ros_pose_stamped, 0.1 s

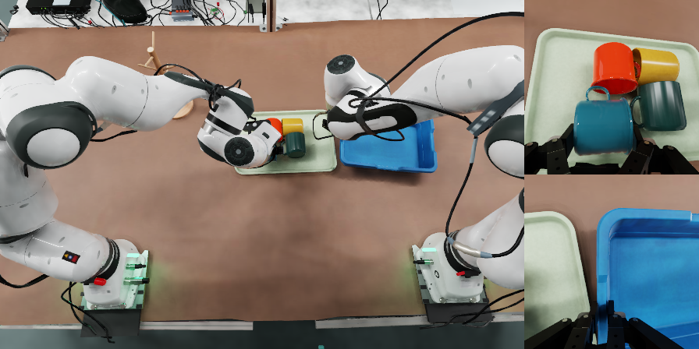R 413 -235 68, -3 -21 -98, -12 -97 22, 15. L 351 32 71, 43 -20 -88, -3 -98 21, 70. Camera -116 36 1043, 37 1 -93, -2 -100 -2
right_pose: {position: {x: 0.4130, y: -0.2345, z: 0.0679}, orientation: {x: 0.992, y: -0.062, z: -0.006, w: 0.108}}
right_gripper: {position: 0.0152}
left_pose: {position: {x: 0.3508, y: 0.0316, z: 0.0708}, orientation: {x: 0.970, y: 0.006, z: 0.221, w: 0.104}}
left_gripper: {position: 0.0697}

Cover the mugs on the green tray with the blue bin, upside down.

right_pose: {position: {x: 0.4160, y: -0.2334, z: 0.0617}, orientation: {x: 0.992, y: -0.059, z: -0.006, w: 0.113}}
right_gripper: {position: 0.0000}
left_pose: {position: {x: 0.3569, y: 0.0187, z: 0.0610}, orientation: {x: 0.971, y: -0.004, z: 0.213, w: 0.107}}
left_gripper: {position: 0.0301}
